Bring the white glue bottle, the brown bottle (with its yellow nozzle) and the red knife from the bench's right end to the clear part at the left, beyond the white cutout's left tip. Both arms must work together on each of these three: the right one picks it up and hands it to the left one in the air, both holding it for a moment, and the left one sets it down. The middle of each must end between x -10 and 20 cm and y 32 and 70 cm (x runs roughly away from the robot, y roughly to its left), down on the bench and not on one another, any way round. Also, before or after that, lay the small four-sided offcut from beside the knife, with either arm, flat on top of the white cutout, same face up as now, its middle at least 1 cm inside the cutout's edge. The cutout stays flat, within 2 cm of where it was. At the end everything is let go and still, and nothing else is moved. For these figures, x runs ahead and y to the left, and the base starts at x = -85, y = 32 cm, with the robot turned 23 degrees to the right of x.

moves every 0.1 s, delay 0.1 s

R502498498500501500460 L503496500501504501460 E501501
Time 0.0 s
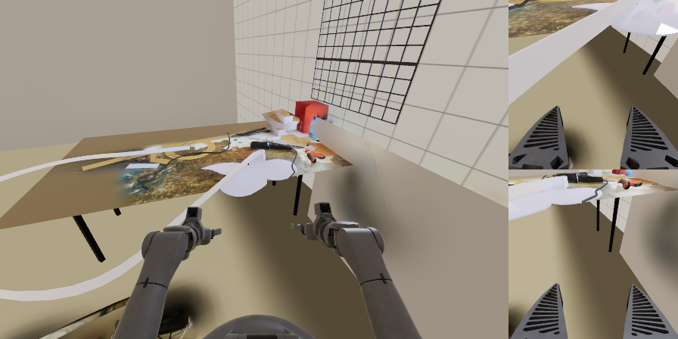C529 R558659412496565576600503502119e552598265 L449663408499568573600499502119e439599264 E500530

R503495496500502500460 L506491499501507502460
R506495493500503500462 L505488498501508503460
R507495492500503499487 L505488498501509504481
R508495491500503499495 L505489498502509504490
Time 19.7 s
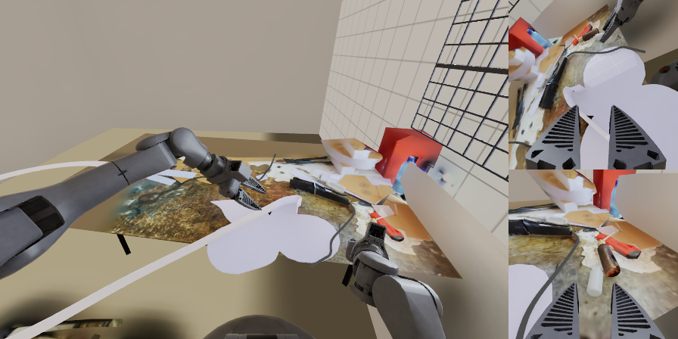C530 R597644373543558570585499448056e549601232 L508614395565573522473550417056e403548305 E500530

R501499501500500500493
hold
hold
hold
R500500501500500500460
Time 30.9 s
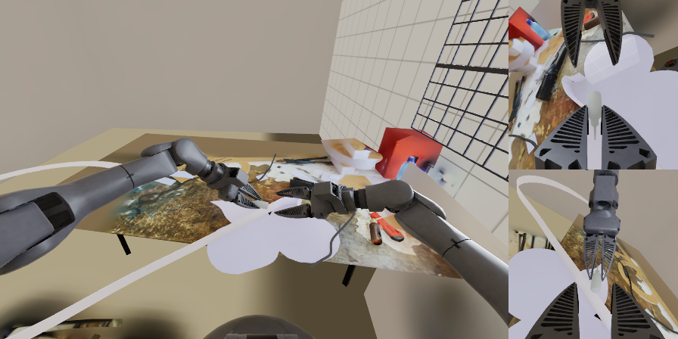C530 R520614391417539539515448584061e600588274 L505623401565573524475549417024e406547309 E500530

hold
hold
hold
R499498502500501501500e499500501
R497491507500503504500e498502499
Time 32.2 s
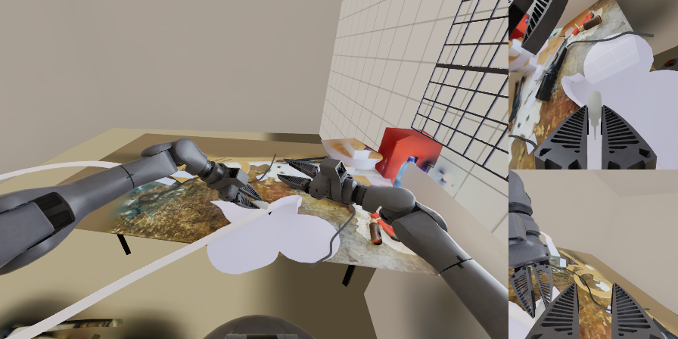C530 R530590412433510574569469566061e593595265 L505623401564573524475550417024e406547309 E500530

R558506515488527518500e482512474
R563519505486527517500e482511473
R567531495485528514500e482509471
R567541483484527512500e482508470
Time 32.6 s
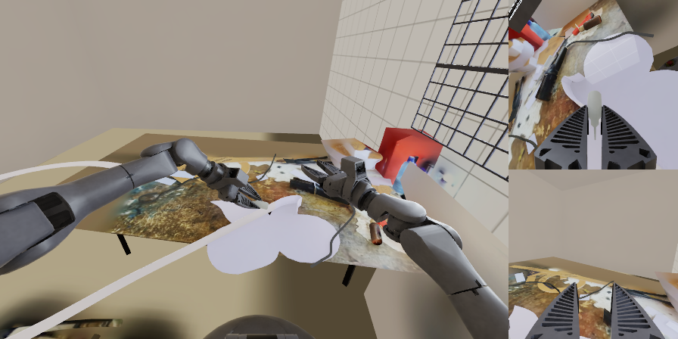C530 R556591418465510593594498535061e586599255 L505623401564573524475550417024e406547309 E500530

R565548471483525510500e482506470
R561552460482523507500e483505470
R555552452482521505500e484503471
R549550447483519503500e485502473
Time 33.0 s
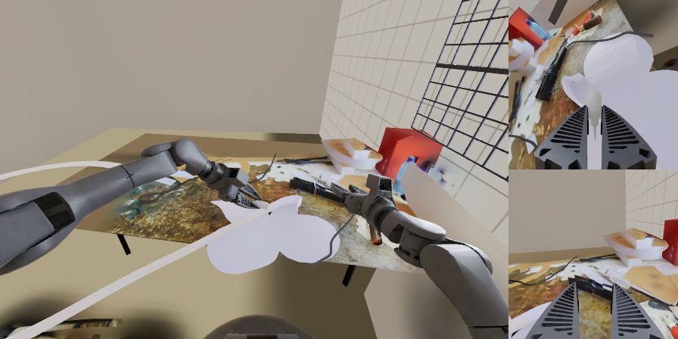C530 R584609406498530595599515498061e580601243 L505623401564573524475550417024e406547309 E500530

R543545445484516501500e486500475
R536539446485514500500e487500478
R530532451487512500500e489499481
R524525458490509499500e491499484
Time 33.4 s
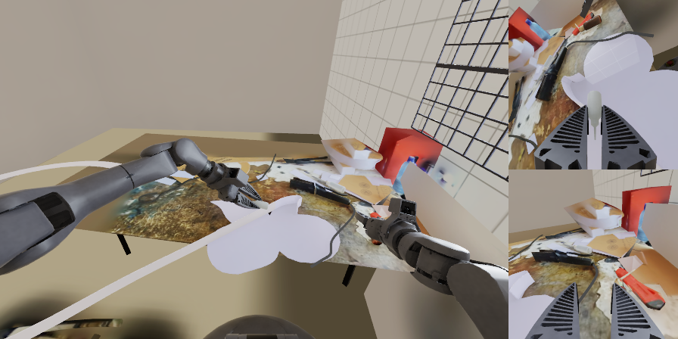C530 R601626385518550585595513472061e575602234 L505623401564573524475550417023e406547309 E500530

R517517468493506499500e493499487
R509511480496504499500e495499492
R504505492e498500497
R501502498
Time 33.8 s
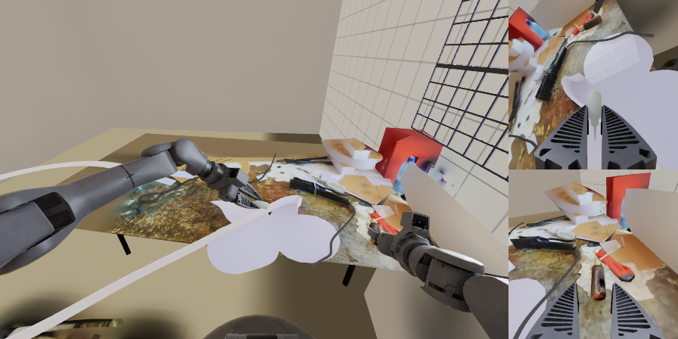C530 R607632374525557579593509464061e573601230 L505623401564573524475550417023e406547309 E500530

hold
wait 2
L497498505499496497490e497502497
L487491521498486491490e492506491
L464485541495473484490e486511482
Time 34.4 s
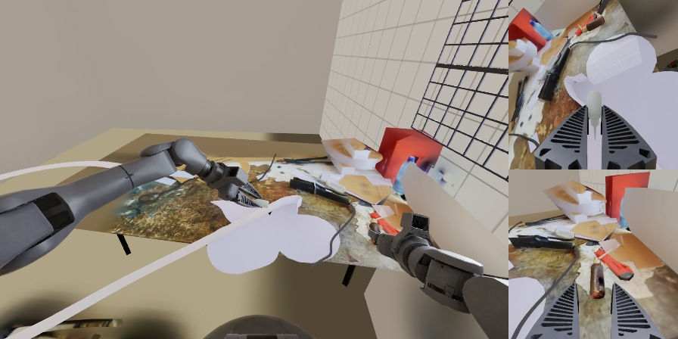C530 R607632373525557578593509464061e572601230 L505621404566570527481551416023e405547307 E500530

L434488555491462479490e481514475
L398499559488454478490e477515468
L363516550486448479490e475514462
L339533528484446481490e474511457
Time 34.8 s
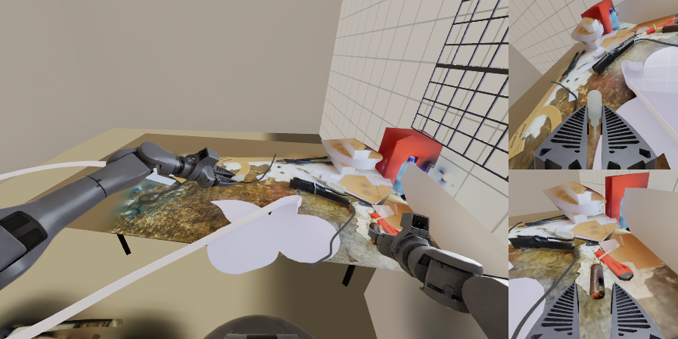C530 R608632373525557578593509464061e572601230 L474611429561553559544538419023e398552298 E500530

L398534504488469491490e484506473
L397540486486471493490e486503474
L368537475484461490490e482500466
L406537473487474495490e488500475
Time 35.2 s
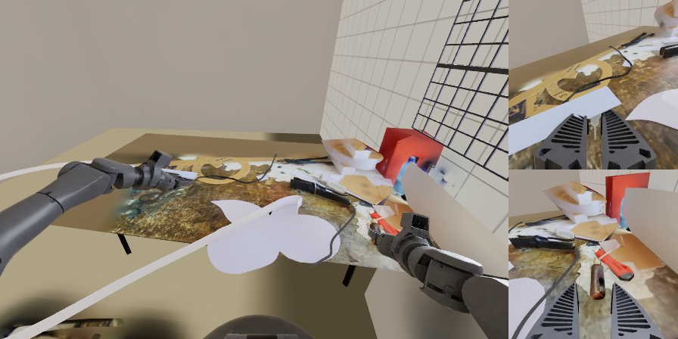C530 R608632373525557578593509464061e572601230 L423620434533555577587515453023e391554285 E500530

L424538462488479496490e490499477
L414531455487474494490e488496474
L419534448486477497490e489494476
L455524462490488498490e494496485
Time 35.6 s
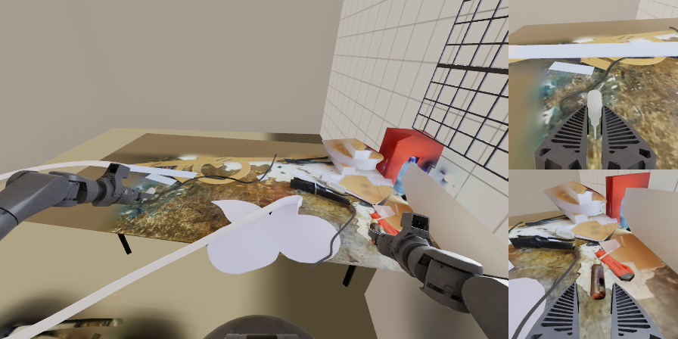C530 R608632373525557578593509464061e572601230 L387631420509566574599502486023e386553276 E500530

L483513482495496499490e497498494
L497505494
L501502497
L501501497
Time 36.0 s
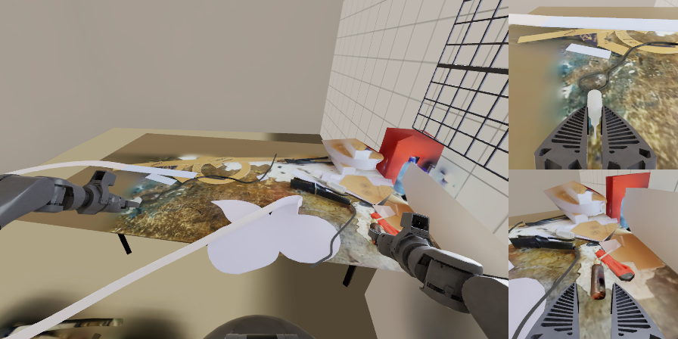C530 R608632373525557578593509464061e572601230 L379635414504571571600501493023e385552273 E500530

L501501498
L501501498
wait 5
R502502502 L500503500
R503505505 L500505500
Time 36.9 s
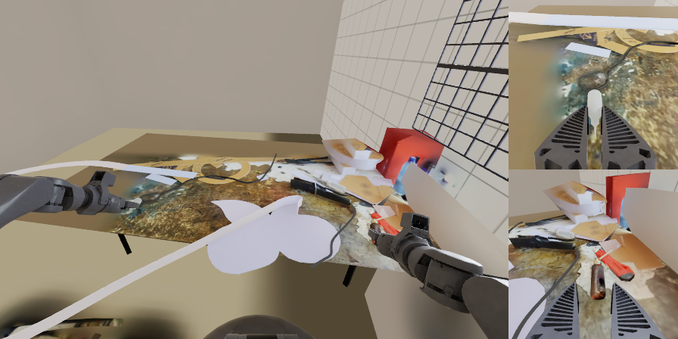C530 R608632373526557578593508464061e572601230 L379636413505571570600500493023e384552272 E500530

R503508508 L500509500
R503509511 L500510501
R504509511 L501510501
R504509511 L501510502
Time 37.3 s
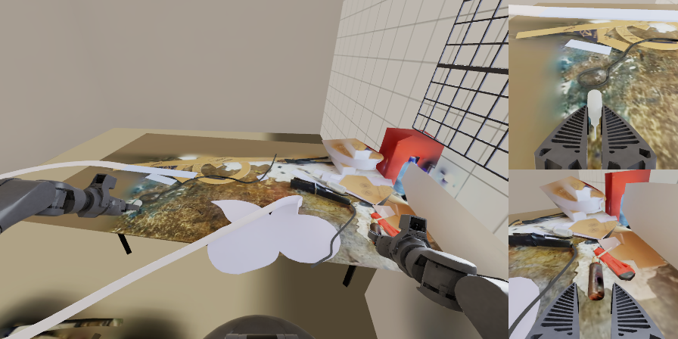C530 R609636375526557578593508463061e573601231 L379639413505571570600500493023e385553273 E500530

R503509510 L501511501
R503508509 L500509502
R502508508 L500507502
R501509508 L500505502
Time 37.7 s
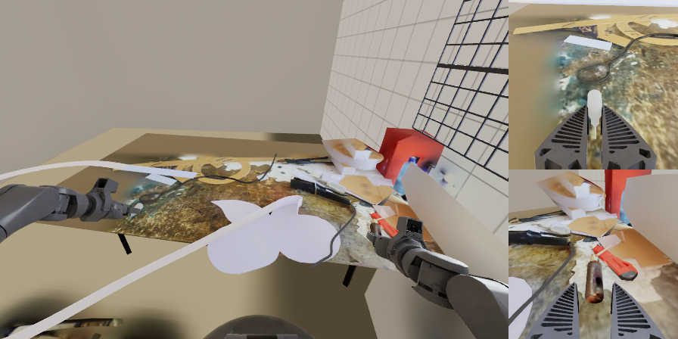C530 R611641378526557578593508463061e574601232 L379643412505571570600500493023e386554273 E500530

R500507506 L501501502501500500533
R500504505 L501500502501500500533
R500500504500499500488 L501500502501500501528
R499498503500499500488 L500499502501500501506
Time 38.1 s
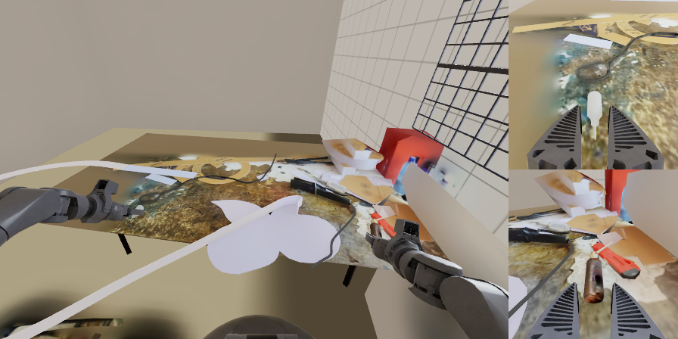C530 R611644380526557578593508463058e574601232 L379644412505571570600500493052e386555273 E500530

R499499502500500501494 L501499502
L500499502
hold
hold
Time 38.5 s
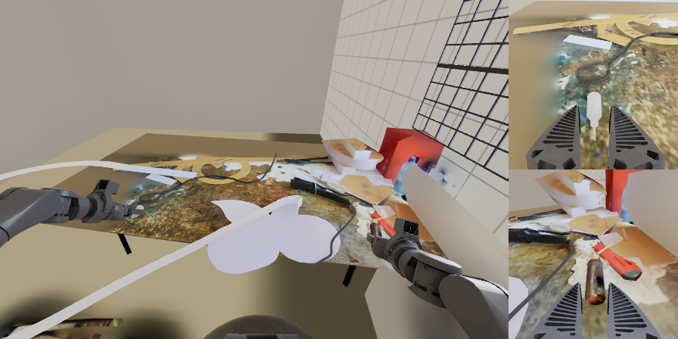C530 R611643380525557578593509464048e574602233 L379644413504571570600501493055e386555273 E500530

R501500500500500500460 L499498500
R500500500500500500460 L499495500
R500500500500500500467 L500490498
R500500500500500500468 L500488496
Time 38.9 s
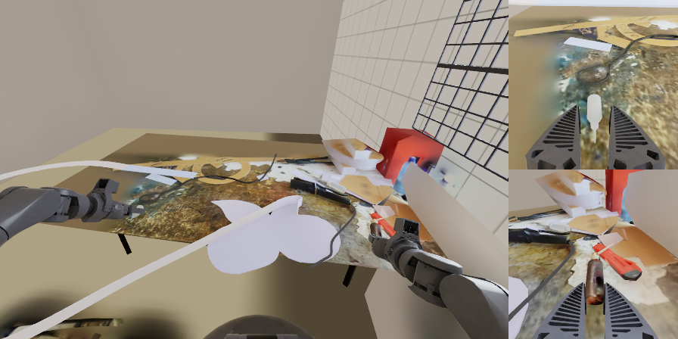C530 R611643380525557578593509464033e574602233 L379642413504570571600501493055e386555273 E500530

R500500500500500500468 L500491496
R500500500500500500468 L499491496
L499488496
L499487495
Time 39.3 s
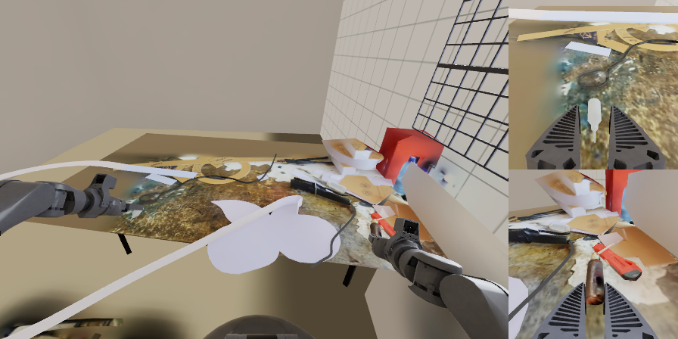C530 R611643380525557578593509464033e574602233 L379637413504570571600501493055e384553271 E500530

L500493496
R500495500 L500493496
R500491500 L500489496
R501490501 L500489496
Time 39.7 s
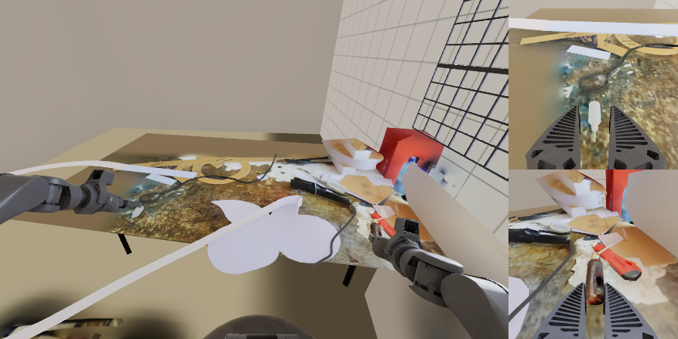C530 R611642380525557578593509464033e575602233 L379632412504570571600501493055e383551270 E500530

R501490501 L500495496
R500490501 L500498497
R500490501 L500499498
R500491501 L500498498
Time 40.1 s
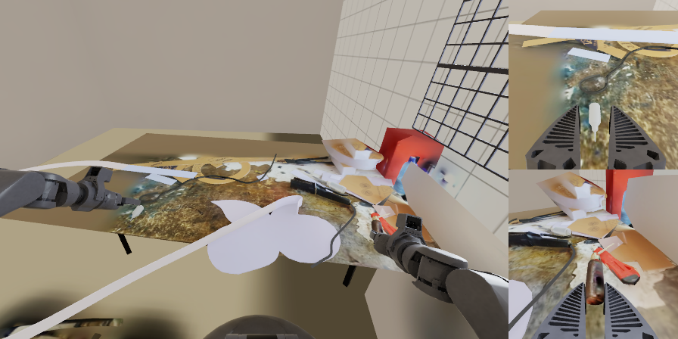C530 R611639380525557578593509464033e575602235 L379630411504570571600501493055e383550269 E500530

R500492501 L500497498
R500493501 L500498498
R501493500 L500500498
R501493500 L500499498
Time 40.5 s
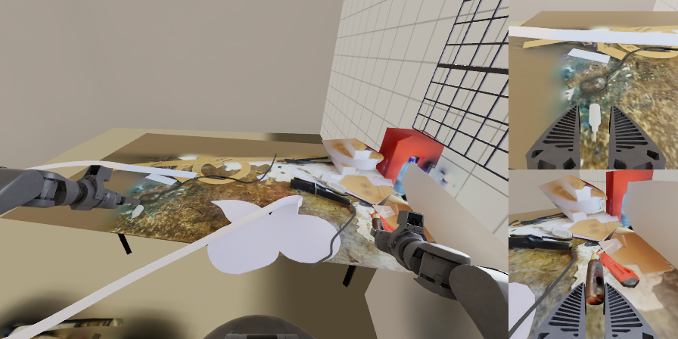C530 R611636380525557578593509464033e575602236 L379629411504570571600501493055e383550269 E500530

R501494501 L500499498
R500494501 L500499498
R500495501 L500500498
R501495500 L500500498
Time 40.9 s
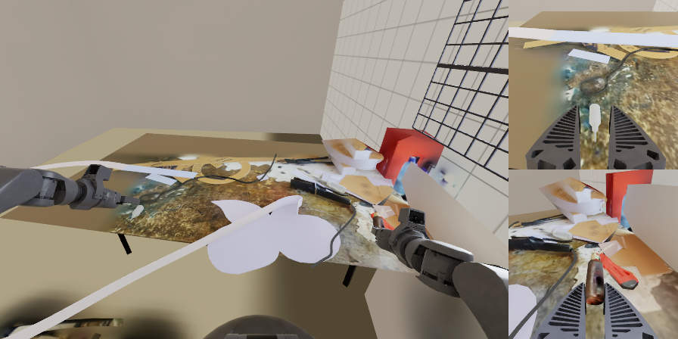C530 R611634380525557578593509464033e575602236 L378628411504570571600501493055e383549269 E500530

R501494500 L500499498
R500494501 L501499498
R500494501
R501494501 L500499499
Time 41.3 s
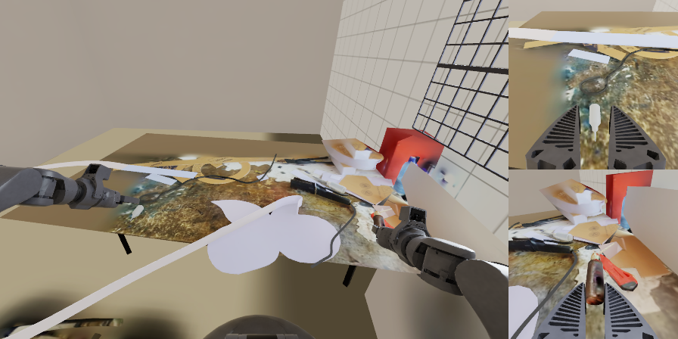C530 R611633380525557578593509464033e574602237 L379627411504570571600501493055e382549269 E500530

R501494500
R501496500
R500498501
hold
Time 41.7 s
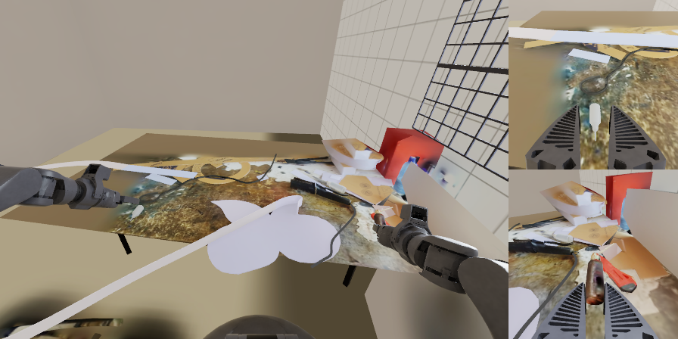C530 R611631380525557578593509464033e575602238 L378628410504571571600501493055e382549269 E500530

Re504499499
Re504499499
hold
hold
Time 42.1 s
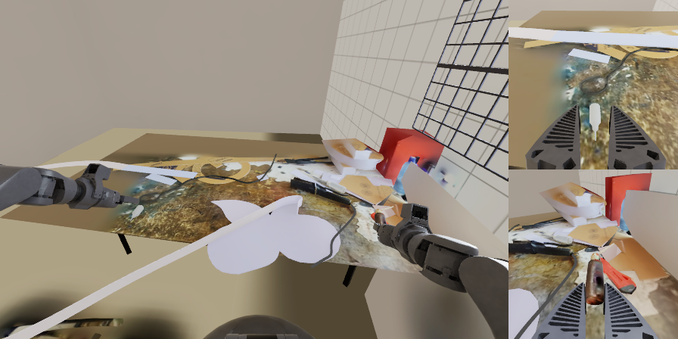C530 R611631380525557578593509464033e575602238 L378627410504571571600501493055e382549269 E500530

R496499504501499500490e502500500
R488495516503496501490e504500504
R475488532506493502490e506500511
R463478548510490502490e508500518
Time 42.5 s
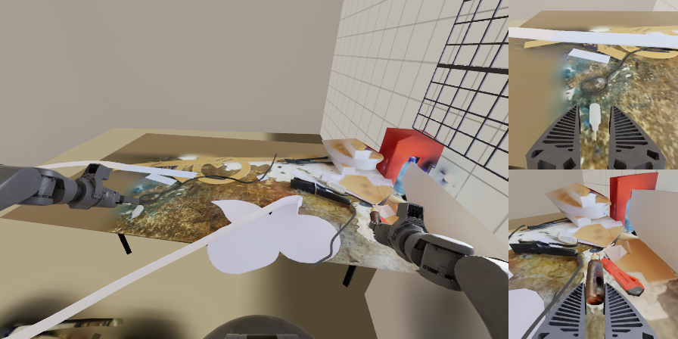C530 R607630384521556580594511468033e576602239 L378627410504571571600501493055e382549269 E500530

R453469559514487502490e510499522
R444463564516483501490e513498527
R435458563517480499490e515496531
R429454558518478497490e516494533
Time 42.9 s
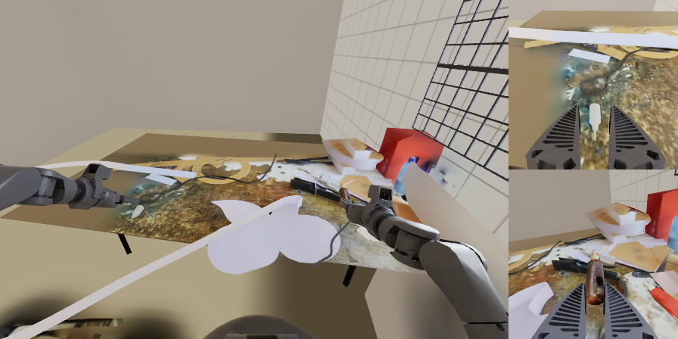C530 R584620407501540592598518492033e580601248 L378627410504571571600501493055e382549269 E500530

R424454550518476495490e518492535
R423458538518474492490e519489535
R424465524518472489490e520487534
R428476509516471487490e521485533
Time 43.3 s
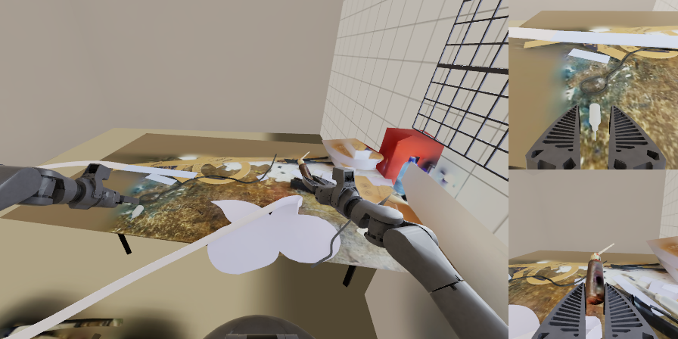C530 R549606424467519593594507532032e586598260 L378627410504571571600501493055e382549269 E500530

R436490495514470484490e521483531
R449504484513471482490e521482528
R463516476511472482490e520482525
R477526470508474481490e519482522
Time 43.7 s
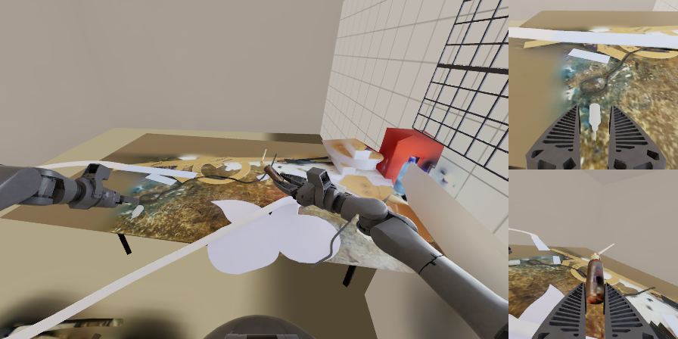C530 R521607418433516573570480569032e594593271 L378627410504571571600501493055e382549269 E500530

R491531468506477481490e517483518
R502532469504480483490e515484515
R509528474502484486490e513486512
R512521482502489489490e510489508
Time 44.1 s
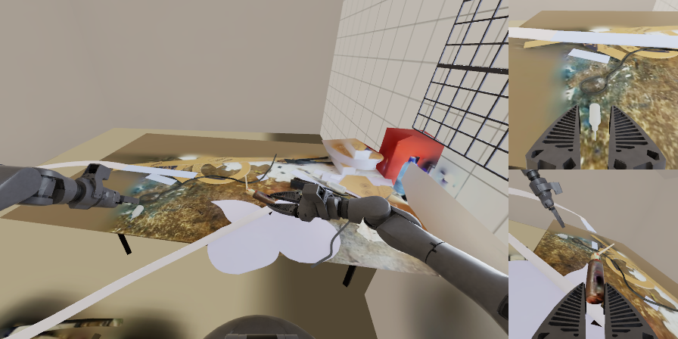C530 R515622403418531549537462585032e600587277 L378627410504571571600501493055e382549269 E500530

R510511491502494493490e506493504
R506502497501498497490e503497502
R503499500
R502498501
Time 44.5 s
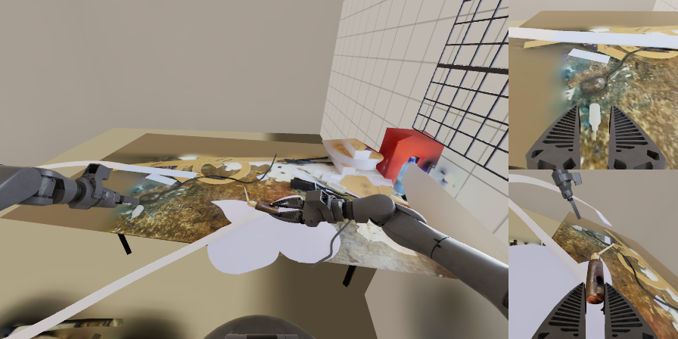C530 R518627398417537543526458587032e602585279 L378627410504571571600501493055e382549269 E500530

R503499502
R503499502
R503499502
R503500502
R502500501
hold
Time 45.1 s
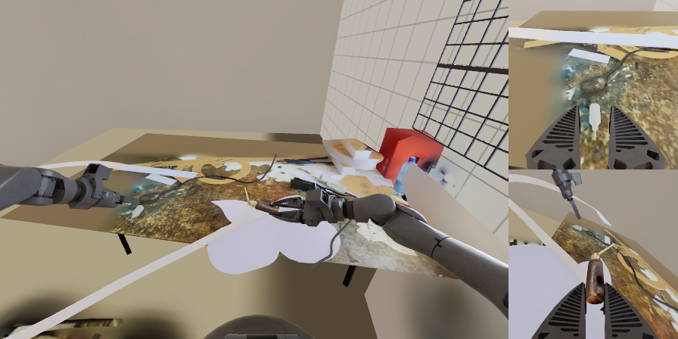C530 R518627399418537543526458587032e602584279 L378627410504571571600501493055e382549269 E500530

hold
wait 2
L506498504501502500500e501500502
L524492515503507501500e502501507
L548483531508514502500e505503515
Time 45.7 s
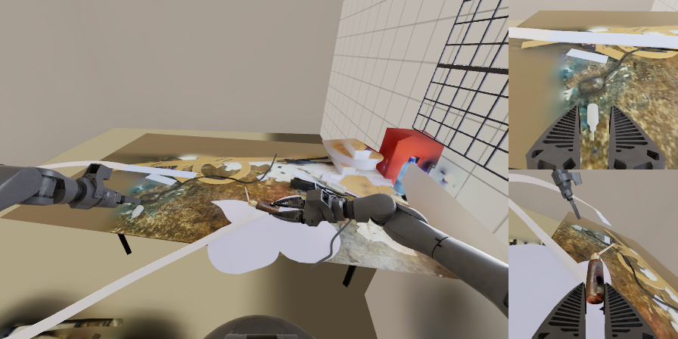C530 R518627399418537543526458587032e602584279 L381627411506571571600501491055e383549270 E500530

L577471543512522503500e508505521
L602462544515529505500e510505527
L626455538516536506500e513503532
L642453522516541508500e515500536
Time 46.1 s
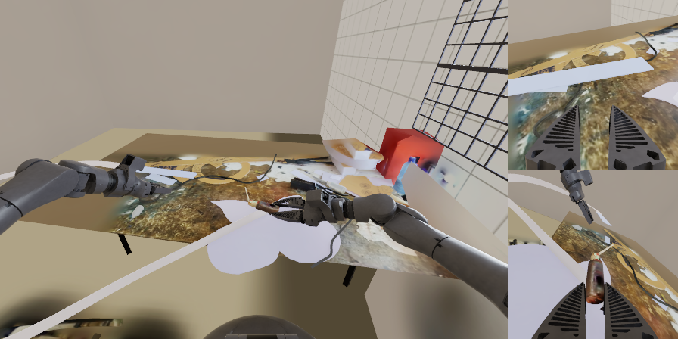C530 R518627399418537543526458587032e602584279 L415619424528561574590511457055e386550278 E500530

L650454503517545511500e517496537
L647462480516548514500e518492537
L632474460514548516500e519489536
L608485448513545518500e518487532
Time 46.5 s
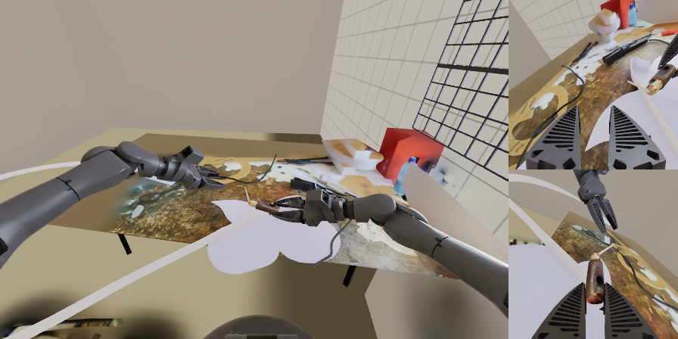C530 R518627399418537543526458587032e602584279 L474609419561558554542534416055e393549292 E500530

L581496445511540519500e517486528
L556503450509533518500e515487523
L535504463507525514500e512489517
L518502479504515508500e507493511
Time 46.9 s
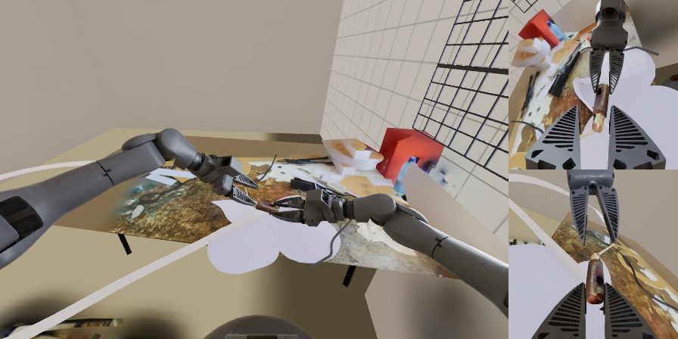C530 R518627399418537543526458587032e602584279 L503611397566570527484548414055e399545302 E500530

L507499493502506503500e503496505
L502499499
hold
hold
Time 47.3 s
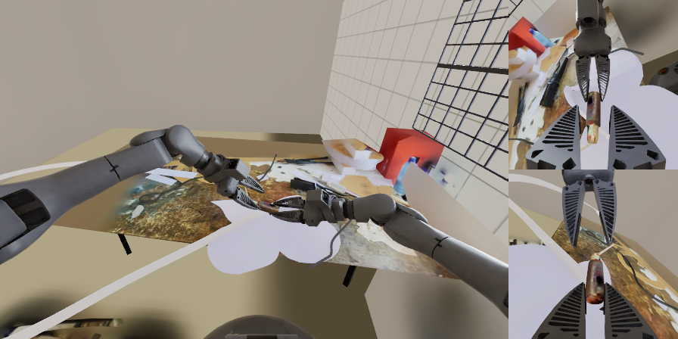C530 R518627399418537543526458587032e602584279 L506612393565573523474549417055e400543305 E500530

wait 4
R499498499 L501502501500501500505
R499497499 L502503503500501499505
R499494497 L502507505
R498491495 L503510506499501498500
R498490495 L504511507499502498500
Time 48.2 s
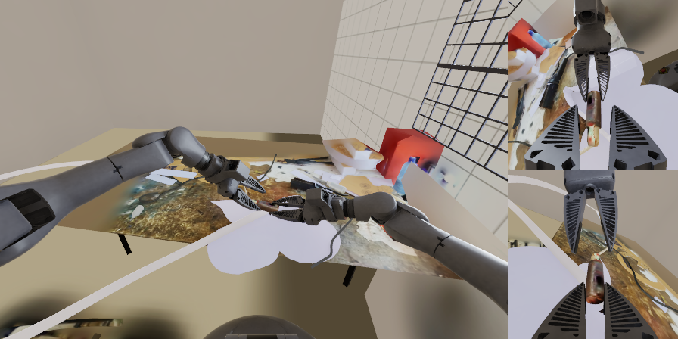C530 R518624398417537543526458587032e603584278 L507613394566572522473549417058e402544306 E500530

R499491495 L505511507499502498500
R500494497 L503506505
R499496498 L502505504500501499500
R499494498 L502506504500501498500
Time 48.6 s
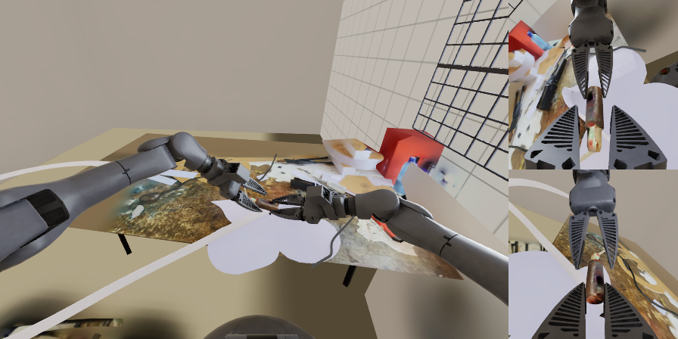C530 R517621396417537543526458587032e605583277 L509617396568571519472549418058e405545308 E500530

R499495498 L502506504e505496506
R500497499 L501505503e504495505
L499497505500500499460
L499498503500500499460
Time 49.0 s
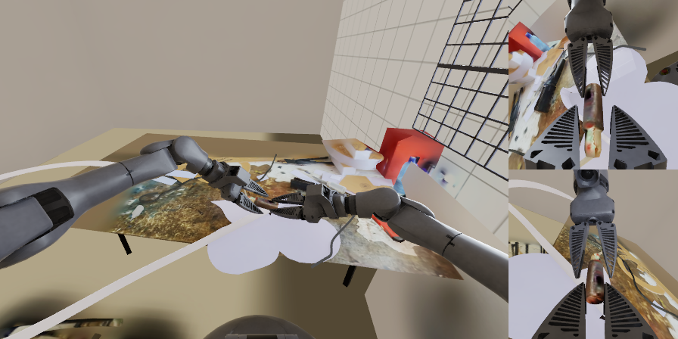C530 R516619395418537543526458587032e606583276 L509619397569570518472550418049e407545310 E500530

L500499501499500500461
L500499500499500500467
L500499500500500500468
L500500500500499500468
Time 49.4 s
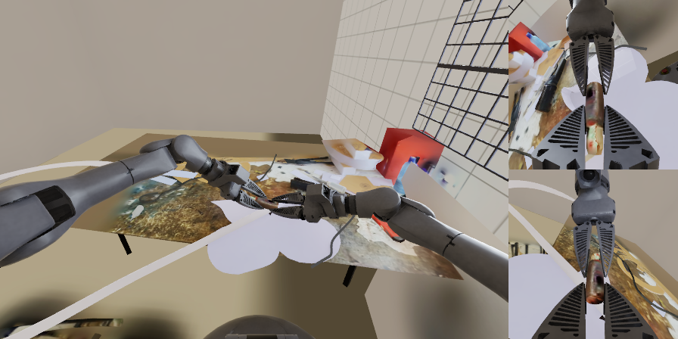C530 R516619395417537543526458587032e606582276 L509619398569570518472550418033e407544310 E500530

hold
hold
hold
hold
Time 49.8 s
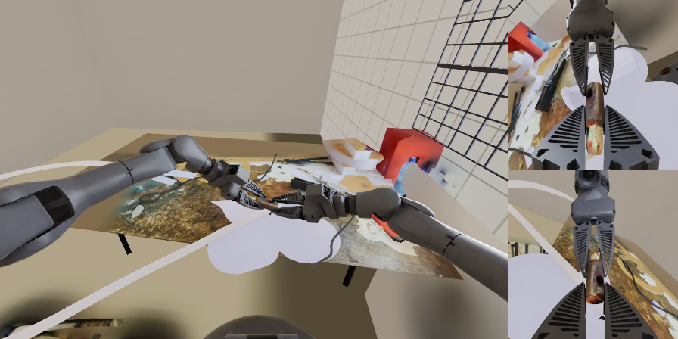C530 R516619395417537543526458587032e606583276 L509619398569570518472549418033e407544310 E500530

R500500500500500500531
R500500500500500500531
R500500500500500500527
R500501499500500500506
hold
